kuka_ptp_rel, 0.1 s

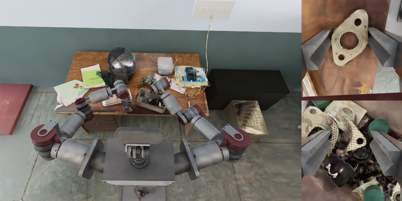R joints 165 -107 -96 -32 -3 86 22, 510 -34 53, 35 8 -93, 22 -97 0, 50. L joints 19 91 -20 -52 -66 85 19, 440 136 10, 1 -8 -100, -99 -11 0, 48. Camera -179 -34 1234, 50 -1 -87, 1 -100 2

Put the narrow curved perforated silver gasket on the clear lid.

R: PTP_REL {A1 0.34, A2 -0.64, A3 3.04, A4 1.59, A5 -2.63, A6 -0.74, A7 -0.45}
R: GRIP(51.4)
L: GRIP(36.9)
